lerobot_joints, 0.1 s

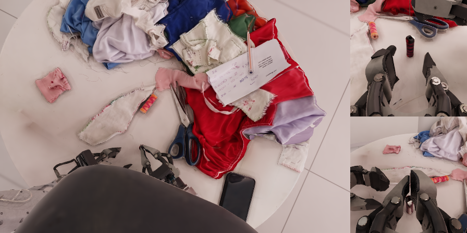R joints -58 -68 -10 -70 -52 14 -42, 251 116 116, 46 89 0, 89 -46 0, 1. L joints 102 -52 -35 -77 63 14 47, 205 157 62, 83 -52 -22, -53 -85 1, 37. Camera 192 -1 1118, 16 8 -98, 42 -91 0
{"right_j1.pos": -58.2, "right_j2.pos": -68.0, "right_j3.pos": -10.0, "right_j4.pos": -70.0, "right_j5.pos": -51.6, "right_j6.pos": 13.6, "right_j7.pos": -42.0, "right_grip.pos": 1, "left_j1.pos": 102.0, "left_j2.pos": -51.8, "left_j3.pos": -35.4, "left_j4.pos": -76.9, "left_j5.pos": 62.6, "left_j6.pos": 14.0, "left_j7.pos": 47.5, "left_grip.pos": 31}

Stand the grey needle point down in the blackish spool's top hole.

{"right_j1.pos": -58.3, "right_j2.pos": -68.4, "right_j3.pos": -9.9, "right_j4.pos": -69.4, "right_j5.pos": -51.6, "right_j6.pos": 13.5, "right_j7.pos": -42.3, "right_grip.pos": 0, "left_j1.pos": 102.0, "left_j2.pos": -51.8, "left_j3.pos": -35.4, "left_j4.pos": -76.9, "left_j5.pos": 62.6, "left_j6.pos": 14.0, "left_j7.pos": 47.5, "left_grip.pos": 31}
